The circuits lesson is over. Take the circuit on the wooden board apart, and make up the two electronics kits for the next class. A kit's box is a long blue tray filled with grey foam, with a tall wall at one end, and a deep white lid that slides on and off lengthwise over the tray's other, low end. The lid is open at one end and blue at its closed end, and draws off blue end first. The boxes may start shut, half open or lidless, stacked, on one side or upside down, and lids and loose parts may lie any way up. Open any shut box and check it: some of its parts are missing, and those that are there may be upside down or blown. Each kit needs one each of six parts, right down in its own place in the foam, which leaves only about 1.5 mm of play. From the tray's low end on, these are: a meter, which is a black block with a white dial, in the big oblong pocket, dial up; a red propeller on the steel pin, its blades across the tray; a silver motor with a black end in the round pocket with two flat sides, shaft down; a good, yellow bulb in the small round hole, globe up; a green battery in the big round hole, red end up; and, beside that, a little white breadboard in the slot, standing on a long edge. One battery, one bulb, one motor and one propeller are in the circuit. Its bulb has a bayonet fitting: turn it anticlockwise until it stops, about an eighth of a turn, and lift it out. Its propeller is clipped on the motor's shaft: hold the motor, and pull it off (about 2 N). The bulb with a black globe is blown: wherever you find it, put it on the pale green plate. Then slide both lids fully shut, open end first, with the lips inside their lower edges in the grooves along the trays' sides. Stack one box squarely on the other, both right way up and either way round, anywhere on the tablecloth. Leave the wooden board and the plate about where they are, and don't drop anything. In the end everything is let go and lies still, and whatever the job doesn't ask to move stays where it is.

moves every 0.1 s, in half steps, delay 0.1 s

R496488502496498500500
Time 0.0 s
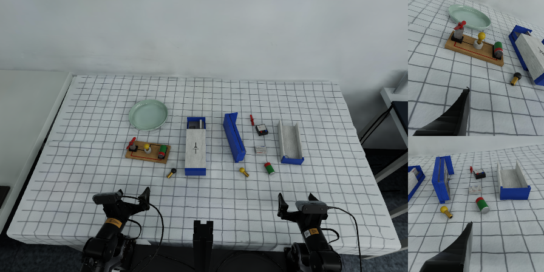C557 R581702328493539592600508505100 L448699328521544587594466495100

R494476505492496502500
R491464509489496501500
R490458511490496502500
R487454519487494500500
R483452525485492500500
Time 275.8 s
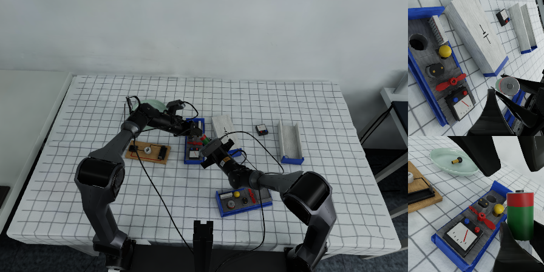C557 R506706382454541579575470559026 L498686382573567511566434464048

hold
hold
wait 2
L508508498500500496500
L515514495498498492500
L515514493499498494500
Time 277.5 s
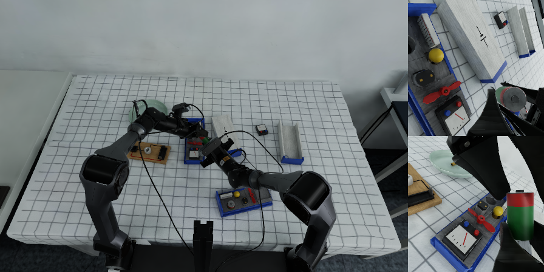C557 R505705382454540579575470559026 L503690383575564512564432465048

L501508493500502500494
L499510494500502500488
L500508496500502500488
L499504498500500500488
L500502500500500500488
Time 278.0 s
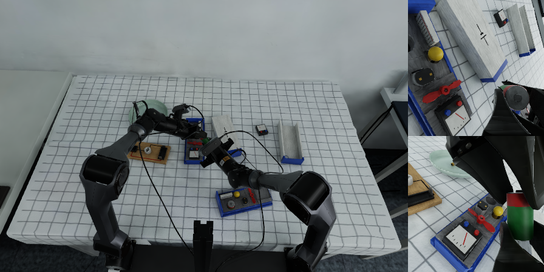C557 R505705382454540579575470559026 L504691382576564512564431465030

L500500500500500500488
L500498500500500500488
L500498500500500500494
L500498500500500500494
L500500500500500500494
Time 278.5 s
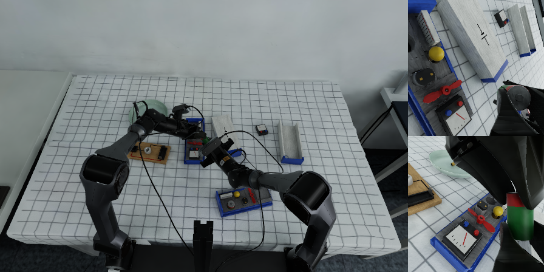C557 R505705382454540579575470559026 L503691382576564512564432465026

L500500500500500500504
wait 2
R500500500500500500514
R502500499500500500514
R502500499500500500509
hold
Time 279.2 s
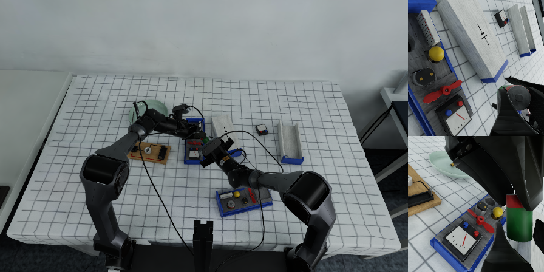C557 R505705382454540580575470558038 L503691382576564512564432465026

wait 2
R509496482 L491502515503500507500
R517490466 L484506532504500514500
R536484459497502499500 L472506555508502523500
R550480459497504497500 L463504572511502528500
R542486472497504497500 L469500556508502523500
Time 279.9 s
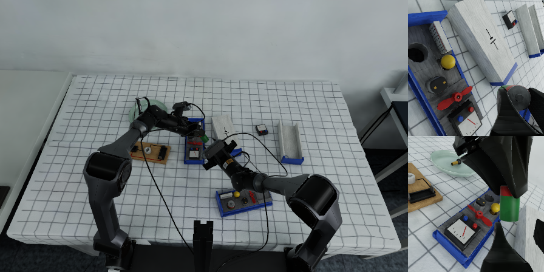C557 R509703378455540580576470558039 L502693387570570513569438462026

R555494481491506495500 L463504554506500522500
R571500487488510492500 L462506557506500523500
R584500490485512491500 L461506560506500523500
R589502492483514492532 L461510558508500523500
R591504491481512493532 L462512555508500523500
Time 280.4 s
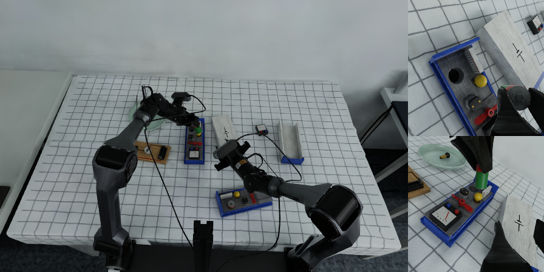C557 R521699376461544581578470554046 L497695399558580516577452457026

R592504489481512491517 L463516554508500523500
R567506489484508494500 L471510542506498517500
R568508484482508495500 L475510531504498514500
R575510481481508498500 L479512525502498510500
R584508477479508497500 L480514524504498509500
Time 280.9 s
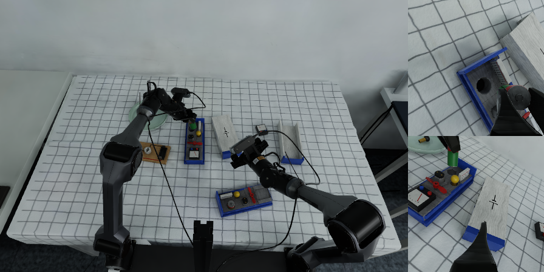C557 R538698375469553579582472550070 L493700407549585518581464454026

R563510480481506498500 L482510519503498507500
R561510470482504499500 L485500516504496505500
R566510463480506500500 L489492514
R577508458478506501500 L491488513
R557510465483502501500 L491488513
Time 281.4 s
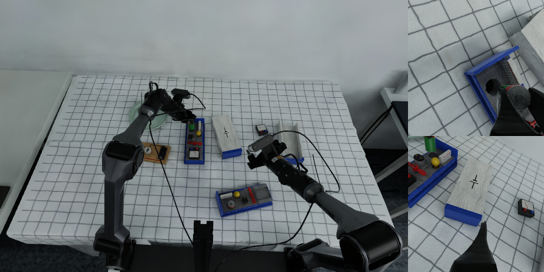C557 R553698371475561575585478547070 L492703408546587518582466454026

R550510455482498504500 L491488513
R551508443481498507500 L492488510
R555506433479498512500 L494490507
R538506445483498510500 L498492505
R524504438486494513500 L499494503
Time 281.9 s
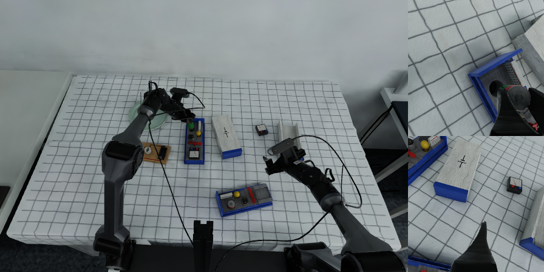C557 R568697362474568568587486547070 L491703409545587520583467455026

R517500433488492517500 L500494500
R512498431491492518500
R505498438491490518500
R498500453493492514500
R491498460497492512500
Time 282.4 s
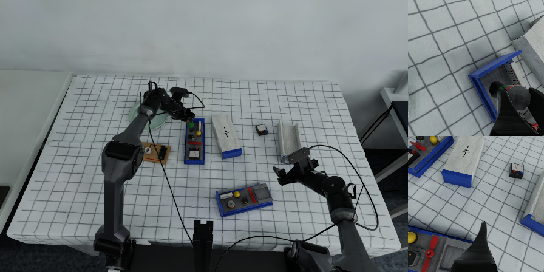C557 R573696351467569564587496549070 L491702410545587520583468455026

R486496465499492512500
R483494468501492511500
R482494471501492511500
R484496474501492511500
R484496474501492511500
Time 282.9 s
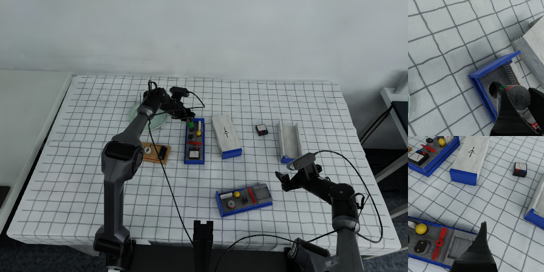C557 R573694347464567565586498550070 L491702410545587521583468455026

R484496474501492511500
R484496479500492509500
R484498485499494507500
R486500489499496507500
R487500491498496505500
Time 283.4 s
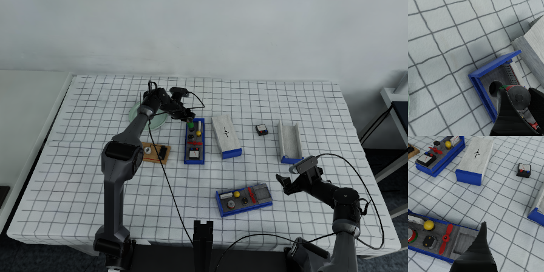C557 R572693344461565565585500552070 L491702409545587520583468455026

R487502491498496505500
R488502492498496505500
R489502494
R494500496
hold
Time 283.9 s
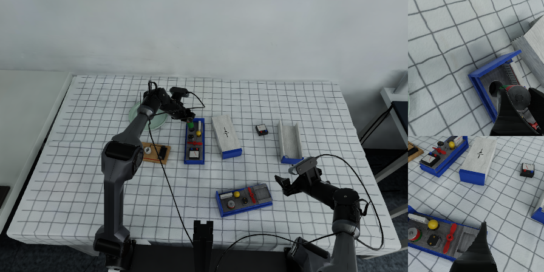C557 R571693343459565564585502553070 L491702409545587520583468455026

hold
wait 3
L503506501
L503512503
L503512503
L505516502
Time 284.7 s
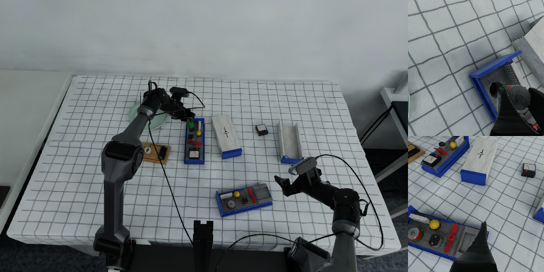C557 R571693343458565563584502553070 L491702410545587521583468455026

L505522502
L505522502
L507526501
L506532499
L505530497
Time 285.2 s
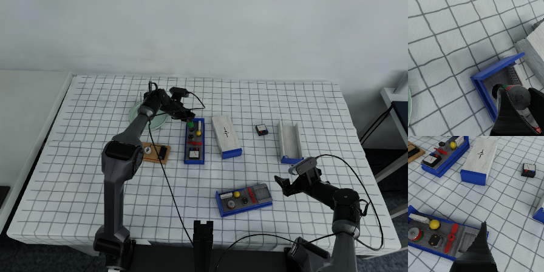C557 R571693343458565563584502553070 L491704411545587522584468455026

L505528497
L506528499
L504524500
L502520504
L502518504
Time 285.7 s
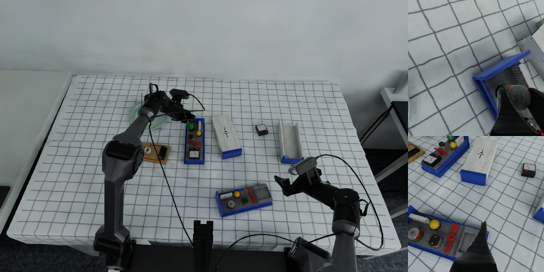C557 R571693343458565563584502553070 L491706411545587522584468455026

L500516504
L502514504503502501500
L503512503506502504500
L504512500508502507500
L505512497509502509500
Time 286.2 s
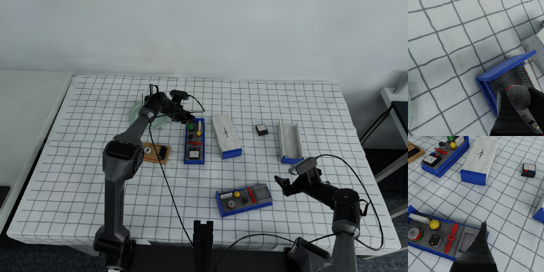C557 R571693343458565563584502553070 L490708411544587524584470455026

L506512495508502512500
L508514494508502512500
L508514494508502512500
L507514492508500512500
L507516492508500512500
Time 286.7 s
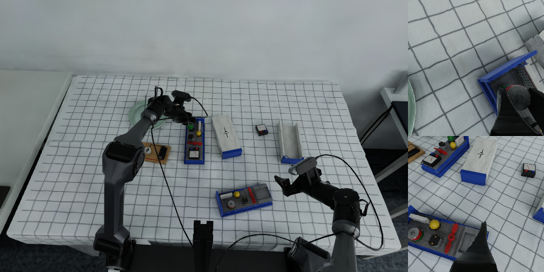C557 R571693343458565563584502553070 L491708410538588529585479452026

L507516492508500512500
L507522492508500512500
L507526492507500510500
L507528492504502509500
L507532492504502509500
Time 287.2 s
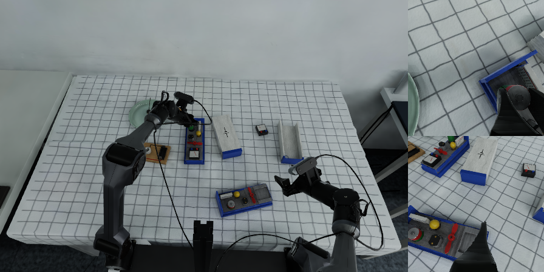C557 R571693343458565563584502553070 L492708410533587537587488452026

L507538490502502510500
L507538490502500510500
L508544488501500511500
L507548486501500511500
L506550484499502512500
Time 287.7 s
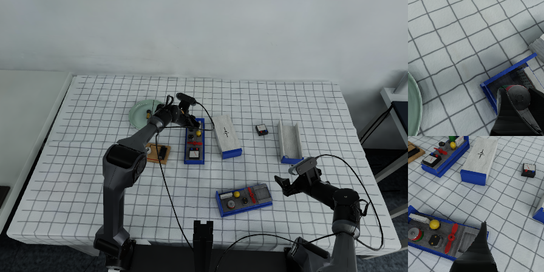C557 R571693343458565563584502553070 L494709410529585543587495451026

L500500500500500500500
L500500500500500500500
L501506497
L503506497
L501506497
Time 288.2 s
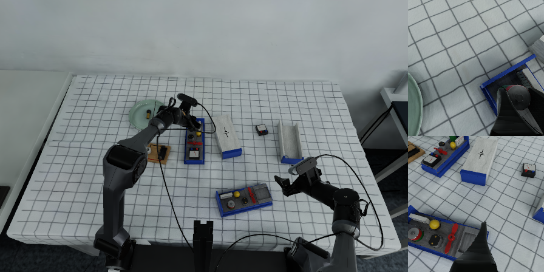C557 R571693343458565563584502553070 L494709410528585545587497451026

L501506497496502500500
L498508496492502497500
L498508496489502496500
L497508499489500494500
L498508501489500494500
L496508502489500494500
L498508501488502492500
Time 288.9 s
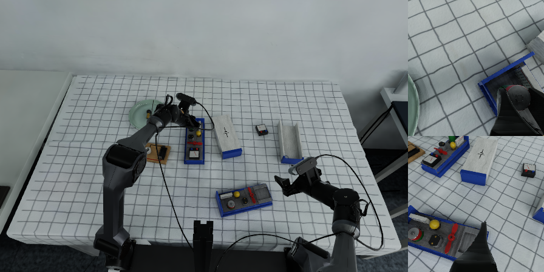C557 R571693343458565563584502553070 L494709409531586540587491451026

L498510501488502492500
L498510501488502492500
L498512501489502494500
L497512499487502495500
L497512499487502495500
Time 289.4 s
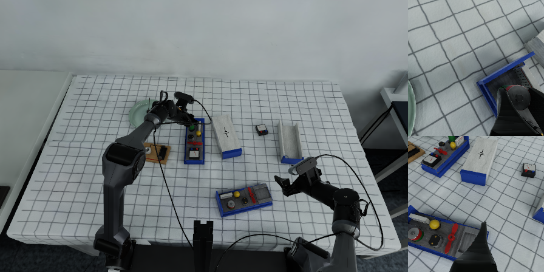C557 R571693343458565563584502553070 L493708410536587534586484451026

L497514497486502493500
L497514497486502493500
L497514497486502493500
L498514496487502495500
L498516496487502495500
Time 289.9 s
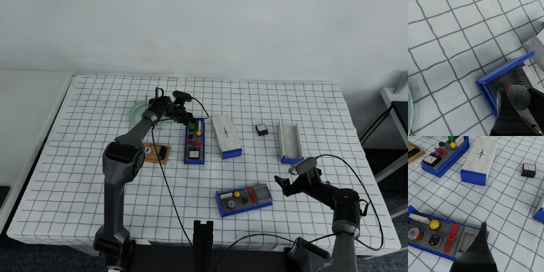C557 R571693343458565563584502553070 L492708411540587529585477452026

L498516496488502497500
L499518494494502501500
L503518492498502505500
L503520492501500506500
L498520492502500510500
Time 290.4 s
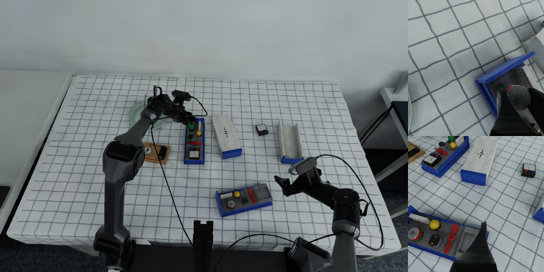C557 R571693343458565563584502553070 L492708411541587527585475453026

L503520492505500511500
L503520492505500511500
L503522492505500511500
L501522493505500511500
L501524493505498511500
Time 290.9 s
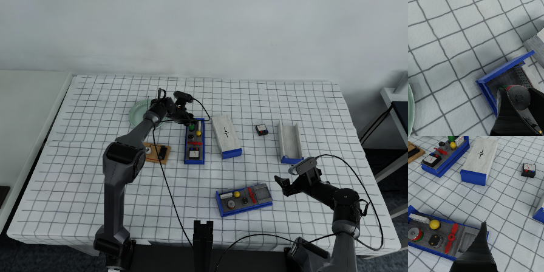C557 R571693343458565563584502553070 L493708410536588532585482451026

L503528492503498512500
L503532492502500510500
L503534492502500510500
L502538490502500510500
L502542490502498510500
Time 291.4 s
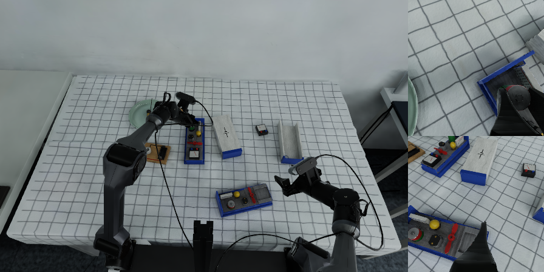C557 R571693343458565563584502553070 L494709409531587538586490451026

L501544488502500510500
L501548488501500511500
L502552486499500512500
L502556486499500512500
L500500500500500500500
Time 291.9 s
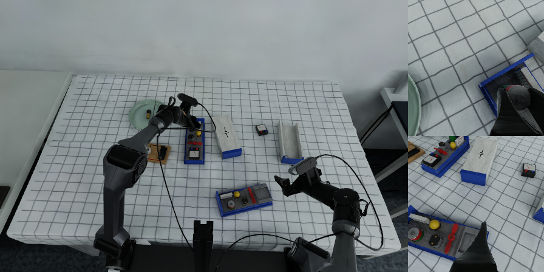C557 R571693343458565563584502553070 L495709409528585544587497450026

L500500500500500500500
L501508497
L501508497
L499500498
L499492498
L501484497
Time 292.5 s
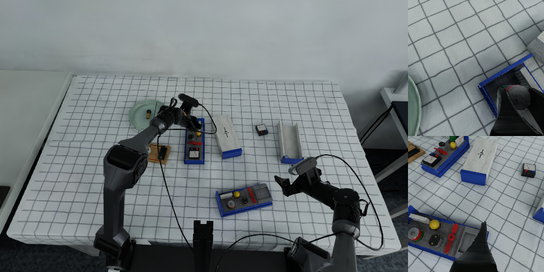C557 R571693343458565563584502553070 L495709409528585545587498450026

L499478498
L496472500490500493500
L495468503482500484500
L493468503475500479500
L492476502471502476500
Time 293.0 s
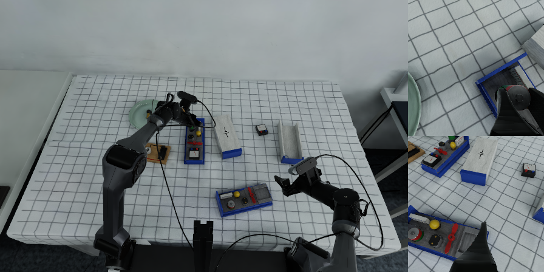C557 R571693343458565563584502553070 L494705409531587538586491451026

L493488499468502478500
L494490496468502478500
L497502497477502484500
L498512496487502491500
L502514499493502494500
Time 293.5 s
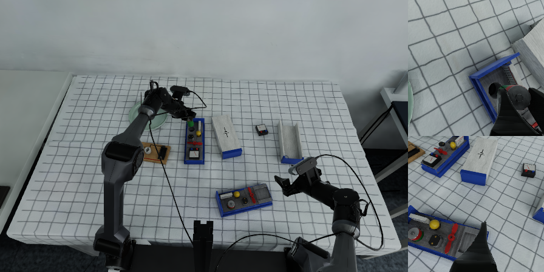C557 R571693343458565563584502553070 L491701410543587522584470455026

L503510501
L503506501
L501504502
L501502502
hold
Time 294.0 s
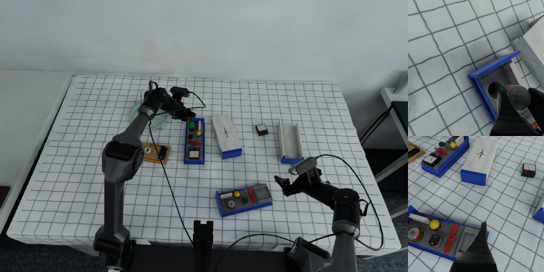C557 R571693343458565563584502553070 L492702410545587520583468455026

hold
hold
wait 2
L501506502
L501510502
L502514504
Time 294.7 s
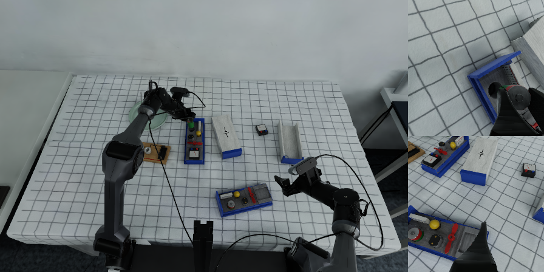C557 R571693343458565563584502553070 L492703410545587520583467455026

L502516504
L502516504
L502518504
L501520502
L501522502
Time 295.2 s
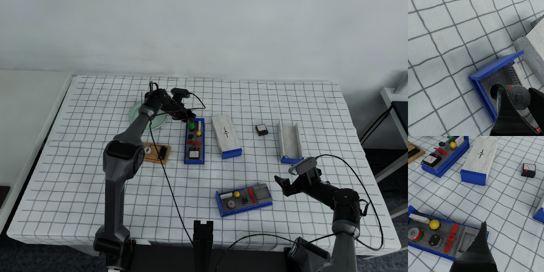C557 R571693343458565563584502553070 L492705410545587520583467455026

L500520500
L500518500
L500518500
L501518502
L499514503
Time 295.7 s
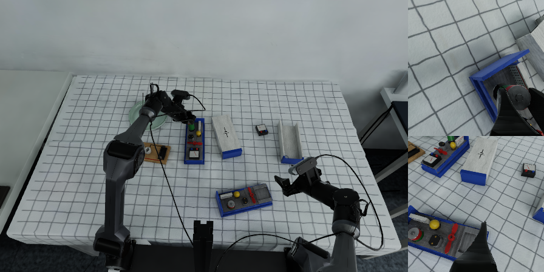C557 R571693343458565563584502553070 L492707410546587520583467454026

L497512503
L495508504
L494506505
L495508504503500503500
L499506503506500504500
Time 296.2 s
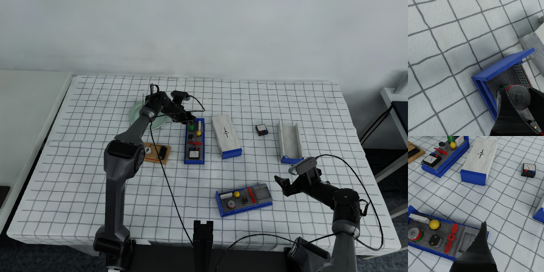C557 R571693343458565563584502553070 L491709410545587519583467455026

L501508502510500507500
L502508499510498508500
L500502500511498510500
L498498501514498511500
L498498501514498511500
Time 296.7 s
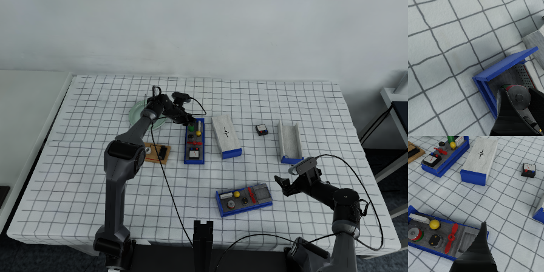C557 R571693343458565563584502553070 L492710410543588522584471453026

L498500501512498512500
L498500501512498512500
L500500500512498512500
L500500500513498509500
L500500500513498509500
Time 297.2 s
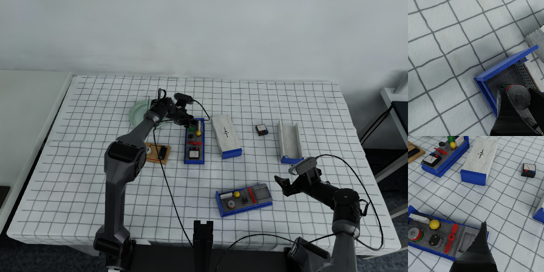C557 R571693343458565563584502553070 L493711409537589528585480451026

L500504500513496509500
L500506500511496510500
L502510499511498510500
L502512499511498510500
L502514499513498509500
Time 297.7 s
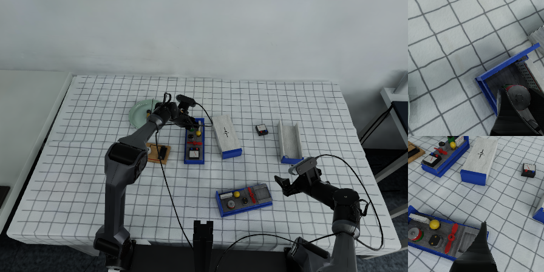C557 R571693343458565563584502553070 L494713408531589534586488451026

L502516499513498509500
L504516498513498509500
L503514497511498510500
L504504498510500507500
L501502497506500504500
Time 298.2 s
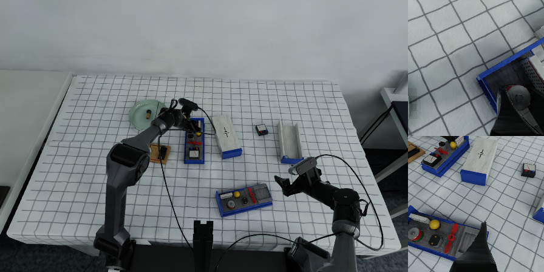C557 R571693343458565563584502553070 L494716408526588539587496451026

hold
hold
hold
R498508525495504498500 L501502497503500501515
R499518551489508494500 L501502497503500501514
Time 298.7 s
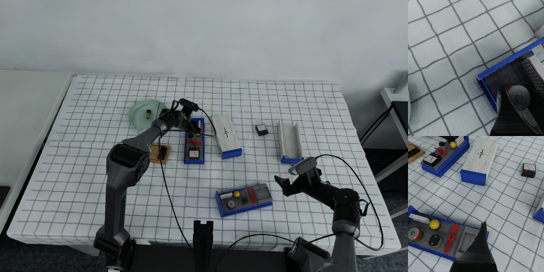C557 R570693343457565563584503554070 L494716408526588540587497451030

R502520576485512491500 L502500499501500502509
R510526588480514490500
R508526589480514490500 L502496499
R505528588480514490500 L503496501
R503530589480512490500 L501496502
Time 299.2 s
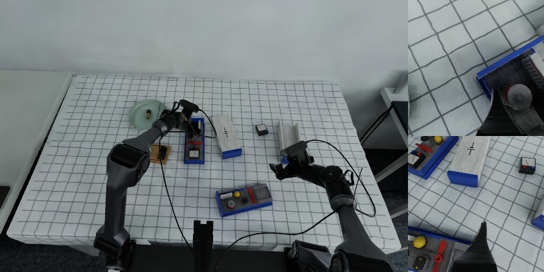C557 R570699359465576555588506547070 L494717407525588541587498451039

R503524589482512489500 L500496500
R503526589482512489500 L497486495
R503528589482512489500 L495474489
R503528587483510488500 L491470484
R501528588483510488500 L486470475
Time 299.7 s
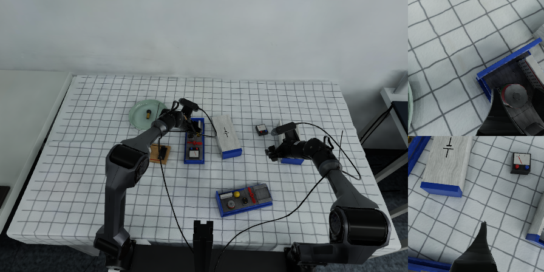C557 R571705376474585546592506539070 L494713407526587542587498450039

R497530585482508489500 L481472469
R497532580480508490500 L478474466498500501500
R497536579478508490500 L473474460500500500500
R497538579478508490500 L467474452501500497500
R497538574481508491500 L464474451504502498500
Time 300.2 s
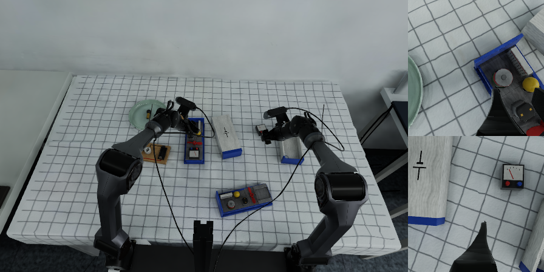C557 R570711392482591537594506533070 L492706400526587542587498450039

R497538570482508491500 L460470448506502495530
R497540565482508491500 L456470443510502493530
R496542563482508491500 L454470438510502493517
R497530541488504492500 L465482457509502496500
R498528529490502493500 L465484457509502496500
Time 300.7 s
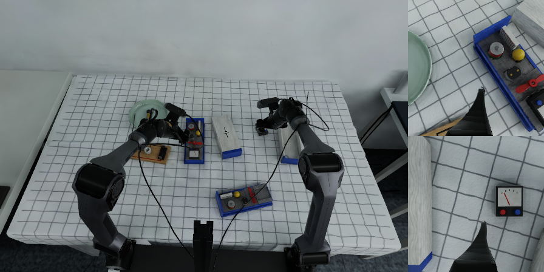C557 R570719406488596526596505526070 L484699388530584546585498448069

R499526527493502494500 L460486448508500494500
R498528529493502494500 L453484436510500493500
R497524521496502495500 L464488455508500494500
R496514511 L464490455508502494500
R498506505 L458490447508502494500
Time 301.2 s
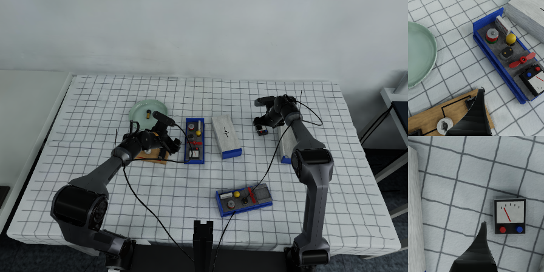C557 R570724411490597521597505524070 L477695376534580550584498447069

R500502504 L452488434511502495500
R500502504 L465492452507502497500
R499502503 L466494450506502495500
L460496441508502494500
L456496428507504492500
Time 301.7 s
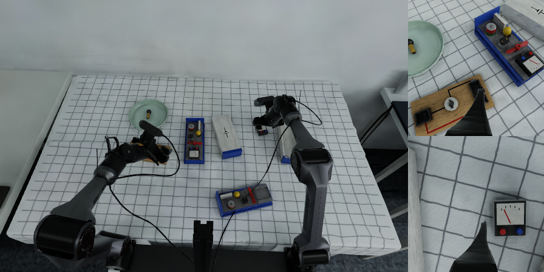C557 R570725412491597521597504524070 L467691364537574556584499446069

L470500444504504494500
L475498446504504494500
L473498446504504494500
L472498445504504494500
L479500450504506494500
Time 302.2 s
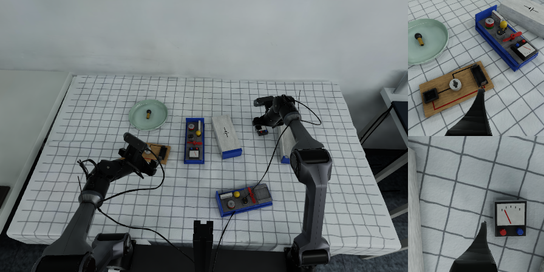C557 R570725412491597521597504524070 L460688354540569560583500445069

L487502462502506495500
L492502468502504495500
L493502475501504493500
L494502477499504494500
L497502479499504494500
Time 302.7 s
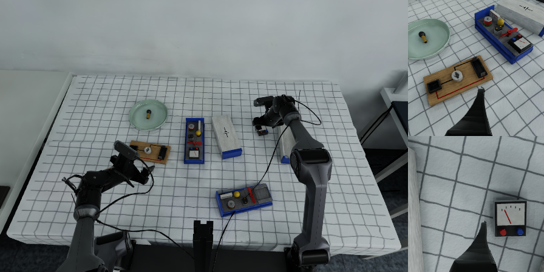C557 R570725412491597521597504524070 L456687347542566562583500444069

L499500478500504496500
L498502481502502495500
L498502481501502493500
L502502486499502494500
L505502491499504494500
